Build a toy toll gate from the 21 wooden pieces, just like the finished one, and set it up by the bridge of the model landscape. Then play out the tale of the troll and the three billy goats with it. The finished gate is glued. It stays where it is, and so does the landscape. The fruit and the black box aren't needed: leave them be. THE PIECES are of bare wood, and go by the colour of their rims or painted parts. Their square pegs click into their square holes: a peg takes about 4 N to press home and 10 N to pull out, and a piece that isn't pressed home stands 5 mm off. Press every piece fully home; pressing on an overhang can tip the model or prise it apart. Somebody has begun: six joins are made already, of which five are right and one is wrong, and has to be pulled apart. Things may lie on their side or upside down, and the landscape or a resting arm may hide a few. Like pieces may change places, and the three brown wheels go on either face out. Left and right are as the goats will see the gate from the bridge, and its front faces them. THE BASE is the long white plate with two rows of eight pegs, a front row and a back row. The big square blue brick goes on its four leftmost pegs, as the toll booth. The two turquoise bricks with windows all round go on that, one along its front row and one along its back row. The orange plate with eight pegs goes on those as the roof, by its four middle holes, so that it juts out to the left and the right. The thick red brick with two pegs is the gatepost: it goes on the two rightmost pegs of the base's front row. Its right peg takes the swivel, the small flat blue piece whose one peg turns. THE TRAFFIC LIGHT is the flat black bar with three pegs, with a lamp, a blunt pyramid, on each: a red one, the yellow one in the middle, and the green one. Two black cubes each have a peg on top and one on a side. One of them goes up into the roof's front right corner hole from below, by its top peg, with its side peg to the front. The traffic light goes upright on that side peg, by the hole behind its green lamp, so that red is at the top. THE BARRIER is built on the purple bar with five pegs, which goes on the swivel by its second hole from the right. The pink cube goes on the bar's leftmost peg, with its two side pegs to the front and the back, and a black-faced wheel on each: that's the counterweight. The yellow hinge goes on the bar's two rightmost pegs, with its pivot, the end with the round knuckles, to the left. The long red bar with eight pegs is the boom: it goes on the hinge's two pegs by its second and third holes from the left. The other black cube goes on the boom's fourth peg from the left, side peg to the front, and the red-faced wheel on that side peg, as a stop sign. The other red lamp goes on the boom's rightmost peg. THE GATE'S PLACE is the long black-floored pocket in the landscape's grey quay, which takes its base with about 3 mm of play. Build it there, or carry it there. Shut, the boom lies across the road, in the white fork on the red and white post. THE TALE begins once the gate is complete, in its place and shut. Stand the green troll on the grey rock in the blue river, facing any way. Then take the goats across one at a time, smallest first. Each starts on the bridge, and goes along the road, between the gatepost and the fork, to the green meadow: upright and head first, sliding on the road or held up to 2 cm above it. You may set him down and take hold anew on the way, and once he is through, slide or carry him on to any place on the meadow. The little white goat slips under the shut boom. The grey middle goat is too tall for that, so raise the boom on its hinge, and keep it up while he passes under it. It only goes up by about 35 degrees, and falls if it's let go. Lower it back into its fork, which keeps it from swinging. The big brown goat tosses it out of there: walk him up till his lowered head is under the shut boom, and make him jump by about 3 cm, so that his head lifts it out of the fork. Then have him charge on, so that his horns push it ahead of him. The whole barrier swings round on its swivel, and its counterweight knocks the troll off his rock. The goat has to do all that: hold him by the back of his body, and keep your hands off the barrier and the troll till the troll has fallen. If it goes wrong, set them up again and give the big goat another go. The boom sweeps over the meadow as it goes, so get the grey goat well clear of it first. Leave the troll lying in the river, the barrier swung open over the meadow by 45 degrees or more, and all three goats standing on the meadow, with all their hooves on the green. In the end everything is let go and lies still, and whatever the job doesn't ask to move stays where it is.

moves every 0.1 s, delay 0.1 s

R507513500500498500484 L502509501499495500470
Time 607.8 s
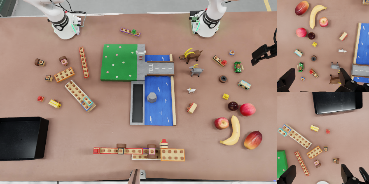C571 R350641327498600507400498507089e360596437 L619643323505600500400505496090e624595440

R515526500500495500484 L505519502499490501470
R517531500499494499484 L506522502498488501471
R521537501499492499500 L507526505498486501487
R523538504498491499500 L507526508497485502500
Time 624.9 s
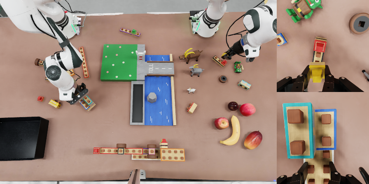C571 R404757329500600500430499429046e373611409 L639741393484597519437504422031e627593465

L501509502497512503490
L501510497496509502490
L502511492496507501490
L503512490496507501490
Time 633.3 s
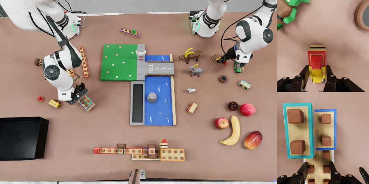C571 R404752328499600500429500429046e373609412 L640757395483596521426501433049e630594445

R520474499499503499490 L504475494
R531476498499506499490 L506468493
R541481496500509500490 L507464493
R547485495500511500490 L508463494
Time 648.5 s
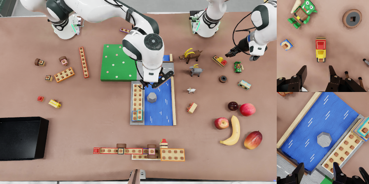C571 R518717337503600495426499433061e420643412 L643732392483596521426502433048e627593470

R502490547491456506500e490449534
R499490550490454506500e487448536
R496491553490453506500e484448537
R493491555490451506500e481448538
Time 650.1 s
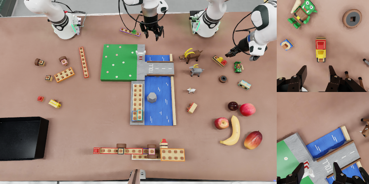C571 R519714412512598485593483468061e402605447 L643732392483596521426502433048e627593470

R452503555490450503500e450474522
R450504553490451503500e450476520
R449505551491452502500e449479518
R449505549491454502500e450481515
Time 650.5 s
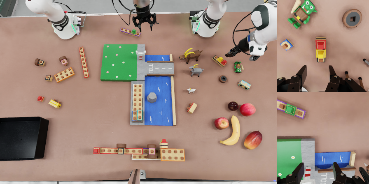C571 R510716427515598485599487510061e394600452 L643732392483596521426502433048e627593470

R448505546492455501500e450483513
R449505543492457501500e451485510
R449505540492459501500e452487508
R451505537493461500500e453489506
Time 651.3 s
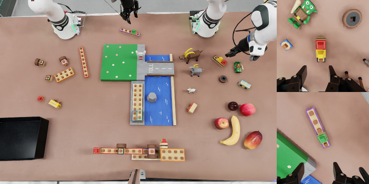C571 R489722452519597489565496576061e377595457 L643732392483596521426502433048e627593470

R463503521495474498500e464496500
R467502518496477498500e467496499
R470501514496481498500e470497498
R475500511497484498500e473498498
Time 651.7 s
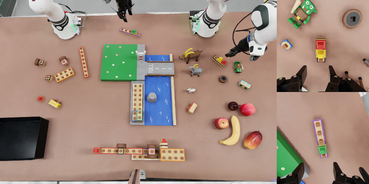C571 R481725458521597491546498589061e371594458 L643732392483596521426502433048e627593470

R480498508497488498500e476498498
R484497505498491497500e479499498
R487496503498493497500
R488497502499494497500
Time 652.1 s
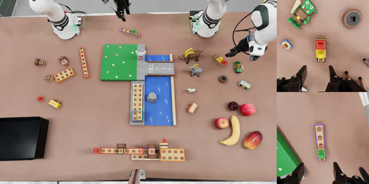C571 R479725460521597491540500592061e369593458 L643732392483596521426502433048e627593470

R488497501499494497500
R489497501499495497500
R489497501499496498500
R490497501499497499500
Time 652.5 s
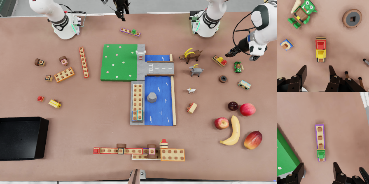C571 R478725460523597491537500593061e367593457 L643732392483596521426502433048e627593470

R494498501
hold
hold
R503502499
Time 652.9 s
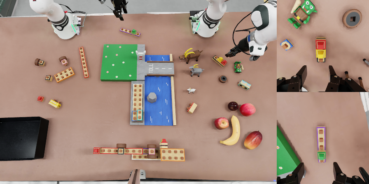C571 R475724460524597491535500594061e364593457 L643732392483596521426502433048e627593470

R503502499
R503502500
R503502500
R503502500
R503502500
R503502500
R503502500
R503502500 L500483500
R503502500 L500467500
R502501500 L501455499
L502449498
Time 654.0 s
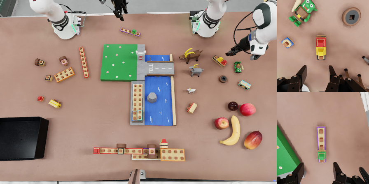C571 R476724460524597491535500594061e365593457 L642726392482596522425501434048e626594474

L503463499
L504480501
L504494501500499497500
L504502502502499497500
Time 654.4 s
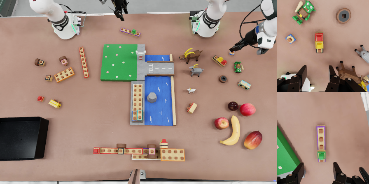C571 R476724460524597491535500594061e365593457 L642716392481596519425498434048e625596481

L504504502502499497500
L504504502502499497500
L505504502502499497500
L505504501502499497500
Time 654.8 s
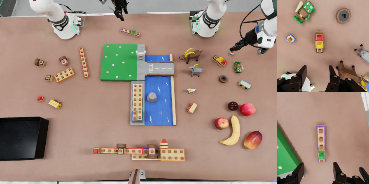C571 R476724460524597491535500594061e365593457 L642716392481596520425499434048e624596482

L505504501
L505503500
L504503499
L503502498
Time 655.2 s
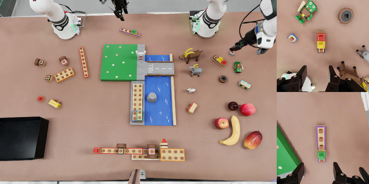C571 R476724460524597491535500594061e365593457 L642717393482596521426501433048e624596481

L502501497
L502500497
L501499497
L501498498
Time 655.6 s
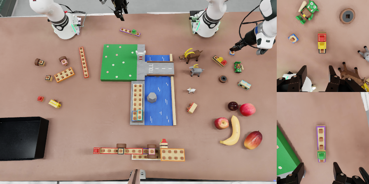C571 R476724460524597491535500594061e365593457 L643718393483596522425502433048e624595481

L500498498
L500499499
hold
hold
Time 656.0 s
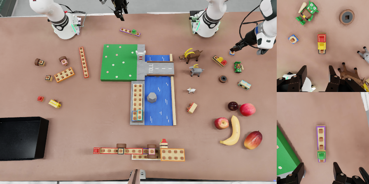C571 R476724460524597491535500594061e365593457 L643717392483596521425502433048e624595481

L497500498e501500500
L490500493499499500500e503500499
L477500485498498500500e506499498
L461501477497498500500e509499496
L442501470496497501500e513498493
L423501466495495502500e515498490
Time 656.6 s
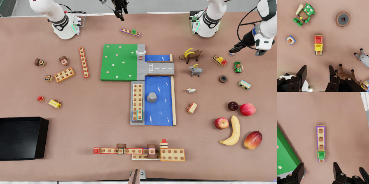C571 R476724460524597491535500594061e365593457 L639717388486597519426502432048e626595480

L406500467495494504500e516497487
L392499472495493506500e516497484
L381498480496492507500e515497482
L373497491496490509500e514497480
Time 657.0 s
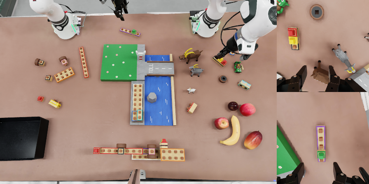C571 R476724460524597491535500594061e365593457 L613717379485598512430498429048e630595477

L366495504498489510500e512497479
L363494519500489511500e510497478
L363493535502488512500e507497477
L367492551504488512500e504498478
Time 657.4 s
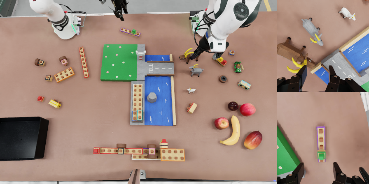C571 R476724460524597491535500594061e365593457 L574716379478597506437490423048e633594472

L374491565506488512500e501498479
L384491577508488512500e499498480
L395490586509487511500e497498482
L409491592511488510500e496498484
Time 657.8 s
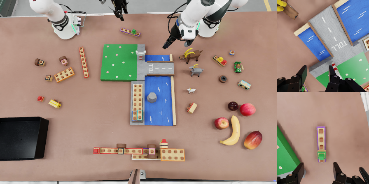C571 R475724460524597491535500594061e365593457 L536713399467594506447487416048e634594467

L423491594512488509500e494499486
L437492592513489508500e494499488
L450493586512490507500e493499490
L462494577512491505500e494499492
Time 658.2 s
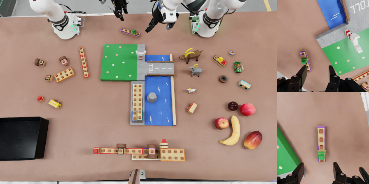C571 R475724460524597491535500594061e365593457 L512710427459591511456491411048e633593463

L472495565510492504500e494499494
L480496550509493503500e495500496
L487497533507494503500e497500497
L493498517505495502500e498500498
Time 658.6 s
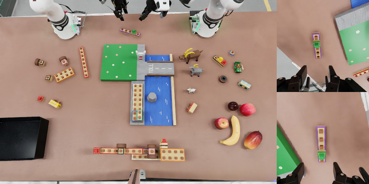C571 R475724460524597491535500594061e365593457 L503709447456588516461497408048e631593461

L497499507504496502500
L498499502503497501500
L499499502503497501500
L499500502503497501500
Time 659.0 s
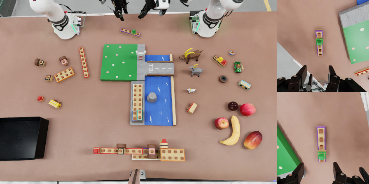C571 R475724460524597491535500594061e365593457 L503709450455588516463498407048e631593461

L499500502503497501500
L499500502503498501500
hold
hold
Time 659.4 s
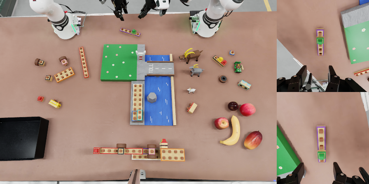C571 R475724460524597491535500594061e365593457 L502708450454587517465500406048e631593461

R502514499 L498515500500501501512
R504528499 L497530500500501501512
R506535499 L497537500499502500511
R510543499 L497547500
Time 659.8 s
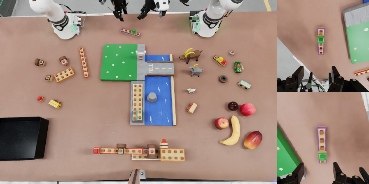C571 R475727459524597491536500593061e367593457 L501713451452586518466501406060e626593460

R513548499 L496549500
R515550500 L492549501
R515541500 L491537500
R517537501 L487536500
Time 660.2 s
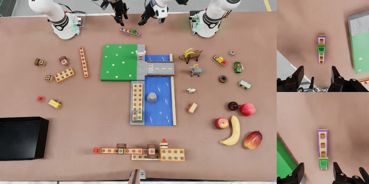C571 R475737459523597490536501593061e376595457 L502726452453587518466502406060e615593458

R518533500 L485533500
R518531500 L485531500
R516529499 L486528500
R514523499 L486523500
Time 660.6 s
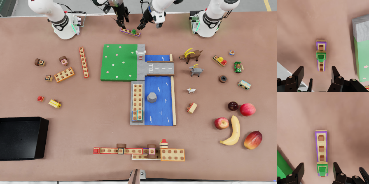C571 R477744459523597490536501593061e385597457 L500736453454587518466502406060e602596459

R512518500 L486517500
R510513501 L487513501
R509510501 L489509501
R508509501 L490507501
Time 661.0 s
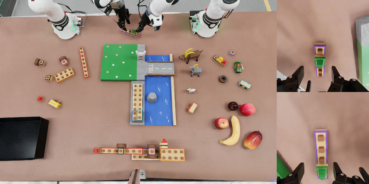C571 R478747458523597490536501593061e390598456 L497743453454587518466501406060e594599460

R507509501 L491506501
R506509501 L492506501
R505508502 L492506501
R503505502 L493504501
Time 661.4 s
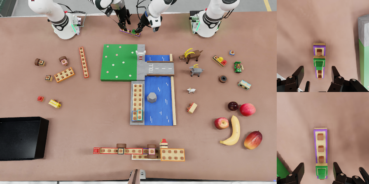C571 R479748458524597491535500594061e391599456 L495745454454587518466501406060e590600460

R502501502 L494501501
R500498501 L495499500
R499497500 L496498500
R498497499 L497497500
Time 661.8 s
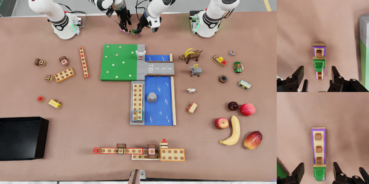C571 R481750459524597491535500594061e394600456 L495747454454587518466501406060e588601460

R498497499 L497497500
R498497499 L498497500
R498497500 L499498500
R498497500
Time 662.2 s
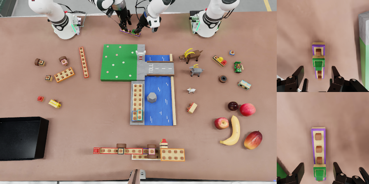C571 R481750459524597491535500594061e394600456 L494746454454587518465500406060e588601460

R498497500
R498497500
R498497500
R498498500
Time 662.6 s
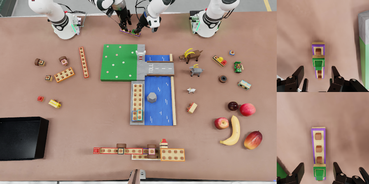C571 R481749459524597491535500594061e394600456 L494746454454587518464500407060e588601460

R497498500
R496500500
R497500500
R498500500
